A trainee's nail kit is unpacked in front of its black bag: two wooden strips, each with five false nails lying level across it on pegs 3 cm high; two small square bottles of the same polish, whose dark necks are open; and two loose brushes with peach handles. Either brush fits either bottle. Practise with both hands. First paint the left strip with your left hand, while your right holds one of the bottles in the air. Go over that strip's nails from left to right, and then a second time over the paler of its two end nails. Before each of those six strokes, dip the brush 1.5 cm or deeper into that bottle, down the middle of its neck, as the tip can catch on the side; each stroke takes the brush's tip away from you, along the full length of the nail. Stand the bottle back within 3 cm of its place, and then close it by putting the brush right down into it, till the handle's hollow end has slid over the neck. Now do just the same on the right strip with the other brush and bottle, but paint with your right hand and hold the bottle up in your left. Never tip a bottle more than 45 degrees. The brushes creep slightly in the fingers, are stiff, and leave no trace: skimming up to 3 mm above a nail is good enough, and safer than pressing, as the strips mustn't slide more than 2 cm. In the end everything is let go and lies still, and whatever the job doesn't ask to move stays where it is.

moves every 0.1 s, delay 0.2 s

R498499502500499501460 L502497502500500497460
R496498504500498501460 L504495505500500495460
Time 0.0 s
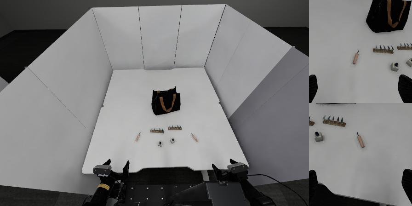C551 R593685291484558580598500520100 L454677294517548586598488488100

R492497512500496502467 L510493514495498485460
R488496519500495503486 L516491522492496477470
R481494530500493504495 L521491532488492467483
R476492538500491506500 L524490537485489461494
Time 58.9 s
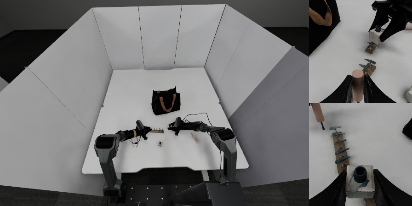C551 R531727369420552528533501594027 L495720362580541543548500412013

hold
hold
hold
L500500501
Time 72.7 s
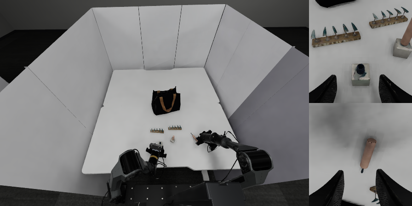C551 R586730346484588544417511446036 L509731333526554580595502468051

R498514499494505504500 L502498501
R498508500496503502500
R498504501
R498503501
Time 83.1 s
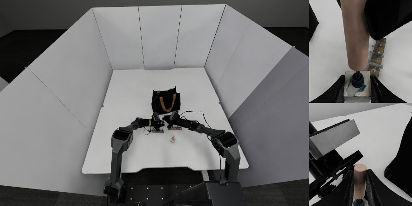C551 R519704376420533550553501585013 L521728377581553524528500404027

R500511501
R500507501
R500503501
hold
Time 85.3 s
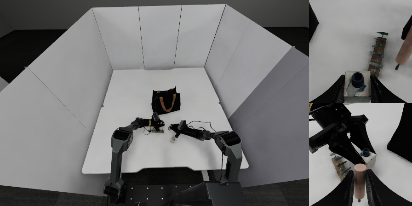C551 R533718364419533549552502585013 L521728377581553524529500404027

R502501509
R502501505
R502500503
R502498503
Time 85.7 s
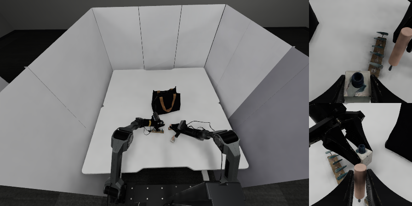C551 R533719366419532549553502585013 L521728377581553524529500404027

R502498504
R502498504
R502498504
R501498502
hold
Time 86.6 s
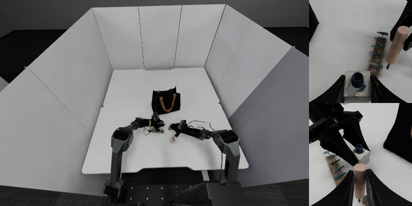C551 R533719367419532550553501585013 L521728377581553524529500404027

R501499506
R501500508
R501501509
R502501510
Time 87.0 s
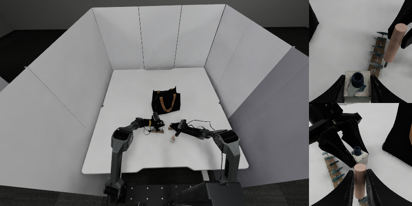C551 R533718369419531550552499585013 L521728377581553524529500404027

R502502510
R502503510497501499490
R502504510497501499490
R502504510497501499490
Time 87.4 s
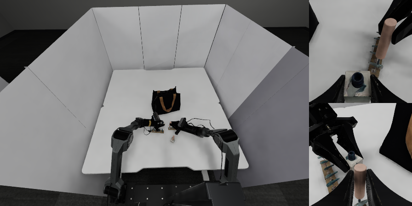C551 R533717372419530550552499586013 L521728377581553524529500404027

R502504510
R502505510
R502499510499501499490
R503493511
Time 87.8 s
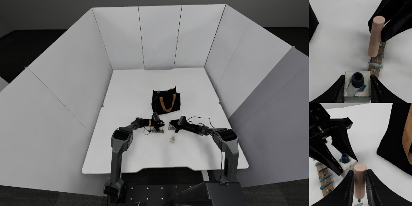C551 R533717375418530549552500586013 L521728377581553524529500404027

R499478506
R495464501499500499490
R482451497
R469444495
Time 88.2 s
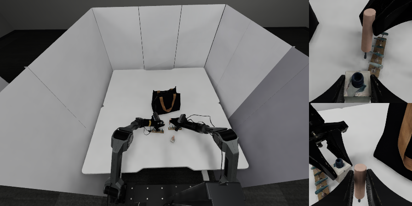C551 R534713378419531549552500586013 L521728377581553524529500404027

R460461495
R459479496498502500490
R473500497497502500490
R486510499497503500490
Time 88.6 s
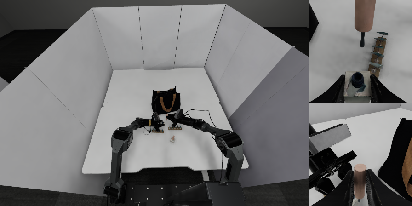C551 R522699376418531548550499587013 L521728377581553524529500404027

R495513501498503500490
R500513503498503499490
R501509502498503499490
R500507501498502499490
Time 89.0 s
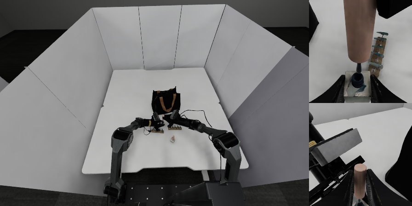C551 R519701376418531548551500586013 L521728377581553524529500404027

R500505500
R500504500
R500504500
R500504500
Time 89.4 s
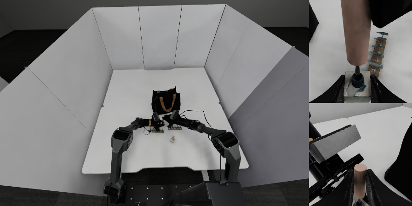C551 R519701376418532548551500586013 L521728377581553524529500404027

R500503500
R499503499
R499502499
hold
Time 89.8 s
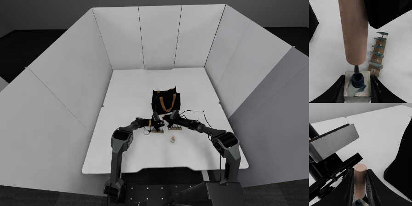C551 R519702377419532549552501585013 L521728377581553524529500404027

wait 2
R500502499
R501503500
R500507500
R500509500
R499512500
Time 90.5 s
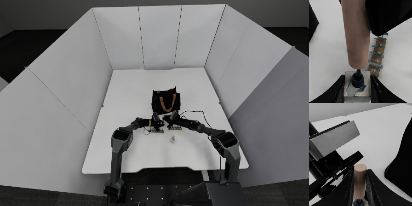C551 R519704376420533549553501585013 L521728377581553524529500404027

R499512500
R499509499
R499506499
hold
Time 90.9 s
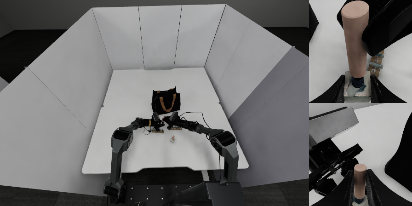C551 R519708376420534549553501585013 L521728377581553524529500404027

hold
R499497500
R499497500
R499497500
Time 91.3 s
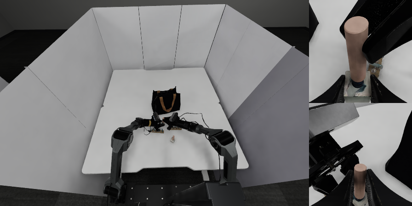C551 R519709376420534549553501585013 L521728377581553524529500404027

R500498500
hold
hold
hold
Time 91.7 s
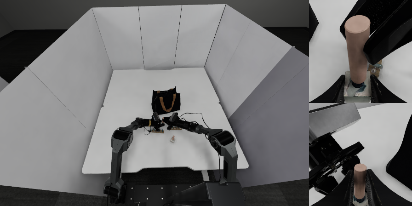C551 R519709376419533549552501585013 L521728377581553524529500404027

hold
R501490503502501500490
R502480506503501500490
R502471505503501500490
R502464504
R507473500
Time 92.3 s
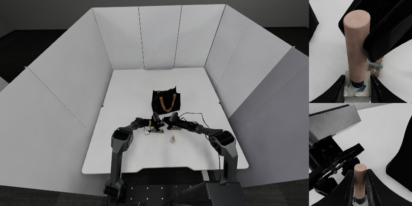C551 R519706377419532550553501585013 L521728377581553524529500404027

R511482497
R526500488500501499490
R538513480
R546531474499500499490
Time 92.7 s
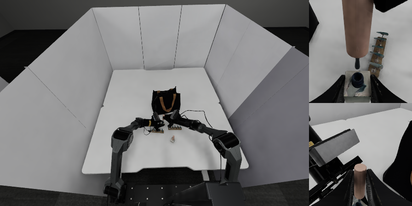C551 R521700375419531550553500585013 L521728377581553524529500404027

R548543472
R537540479
R525534487501501502490
R512520500501501501490
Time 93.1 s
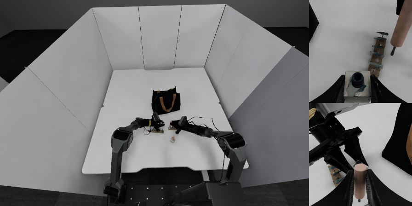C551 R536713366419533549552501585013 L521728377581553524529500404027

R506509509502500500490
R502504510
R501502508501500500490
R501502504
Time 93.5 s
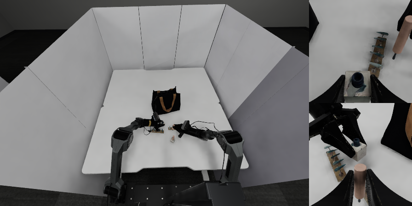C551 R539719366420532550553501585013 L521728377581553524529500404027

R501500503
R501499502
R501499502
R501499502
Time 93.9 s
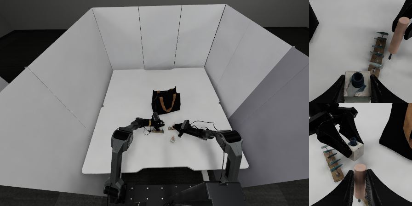C551 R539719367420532550553501585013 L521728377581553524529500404027

R501499502
hold
hold
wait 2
R499500501
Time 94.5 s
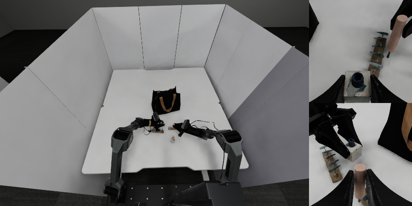C551 R539719368420532550553501585013 L521728377581553524529500404027

R500499502
R500499505
R501499508
R502500510
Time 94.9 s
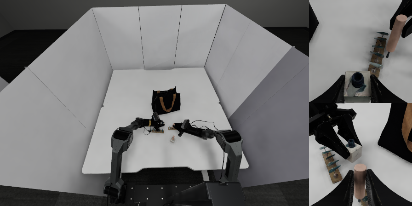C551 R539719368419532550553500585013 L521728377581553524529500404027

R502500510
R502501510
R502502510
R503503510
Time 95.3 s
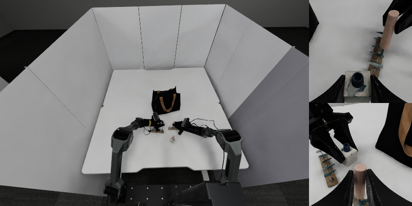C551 R539717371419530550552500585013 L521728377581553524529500404027

R503503510
R503504510
R503504510
R503504510
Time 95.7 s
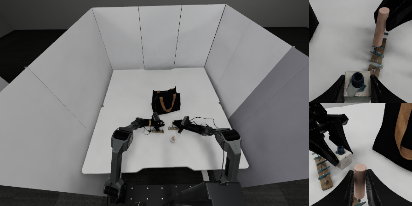C551 R539717374419530549552500585013 L521728377581553524529500404027

R503503511
R501486508
R500470504500500499490
R490455500
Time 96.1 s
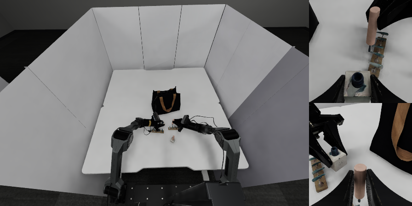C551 R540717377419531549552501585013 L521728377581553524529500404027

R481444498
R463454497
R448467495498501500490
R449483495
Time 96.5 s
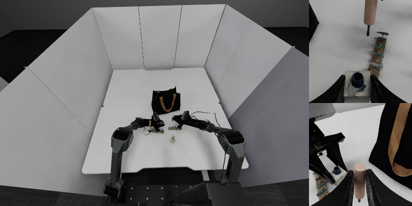C551 R535702378418531549552501586013 L521728377581553524529500404027

R457491497499502500490
R475500500500503500490
R489509501499503500490
R497513502499503499490
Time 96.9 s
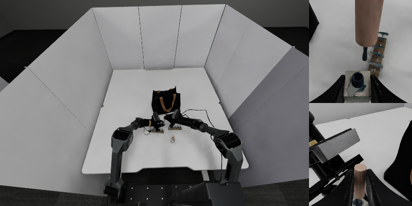C551 R519698375417531547550501587013 L521728377581553524529500404027

R500513503499503499490
R501509502
R501506500
R500504499
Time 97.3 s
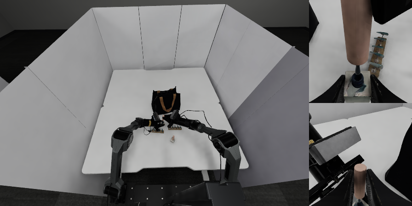C551 R519701376418531549551501586013 L521728377581553524529500404027

R500504499
R500503499
R500503499
R500503499
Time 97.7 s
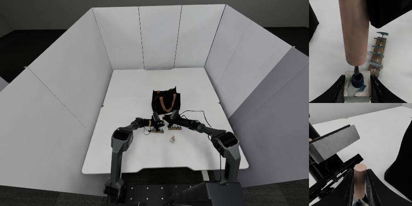C551 R519702376419531549552501585013 L521728377581553524529500404027

hold
hold
hold
hold
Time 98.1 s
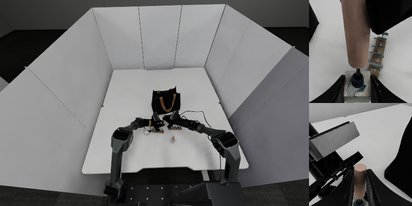C551 R519703376419532550553501585013 L521728377581553524529500404027

hold
R500500500
hold
R500504500
R500509500
R499513500
R499516500
R499513500
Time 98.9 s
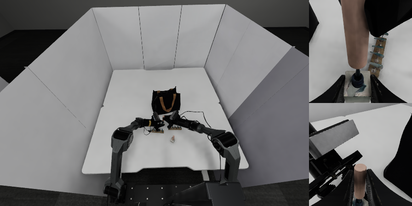C551 R519704376420533550553501585013 L521728377581553524529500404027

R499509499
R499504499
R499502500
hold
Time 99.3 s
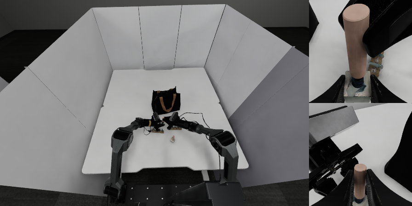C551 R519708376420533550553501585013 L521728377581553524529500404027

hold
hold
hold
hold
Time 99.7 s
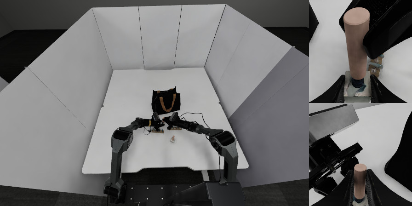C551 R519708376420533550553501585013 L521728377581553524529500404027

hold
hold
hold
hold
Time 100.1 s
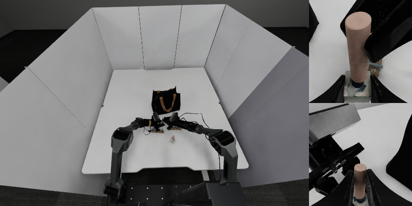C551 R519708376419533549553501585013 L521728377581553524529500404027

R501489503502500499490
R501479505503501499490
R502471504
R502466503
R510475498
R517487494
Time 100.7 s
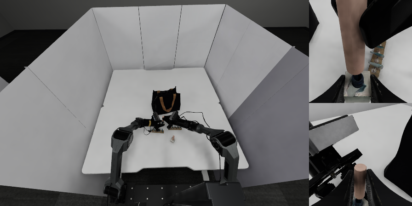C551 R519702377419532550553500585013 L521728377581553524529500404027

R536502486500500499490
R551511479
R559529475499499498490
R561543474
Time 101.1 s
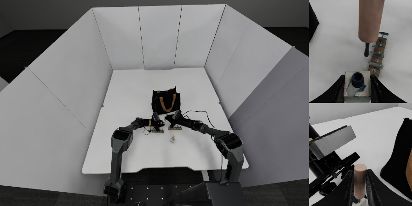C551 R528701374420532551554501584013 L521728377581553524529500404027

R548545479500499499490
R535543484501499501490
R515529494501498500490
R502516502
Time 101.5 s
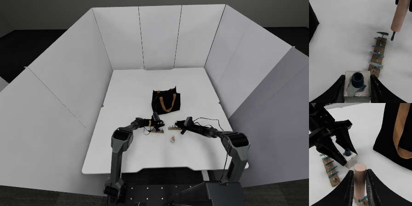C551 R545714367420532550554501584013 L521728377581553524529500404027

R498507505
R498504506
R498502503
R499501502
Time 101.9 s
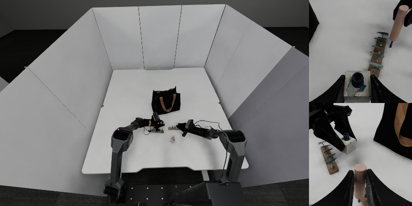C551 R546719368419532550553501585013 L521728377581553524529500404027

hold
hold
R498499502
R498499504
R498499506
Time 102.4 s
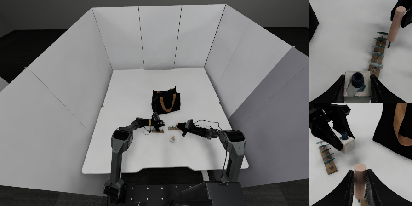C551 R546719368419532550553501585013 L521728377581553524529500404027

R497499507
R497500508
R497500508
R498502508
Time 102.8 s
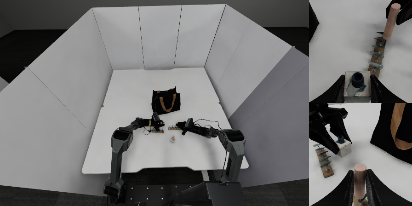C551 R546718371419530551553500585013 L521728377581553524529500404027

R497503507
R497504507498499498490
R497504507498499498490
R497504507498499498490
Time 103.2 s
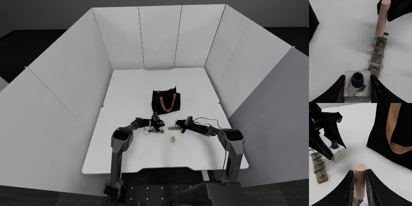C551 R545717375419530551554500584013 L521728377581553524529500404027

R497505507
R498498506
R498491506500499499490
R497475503
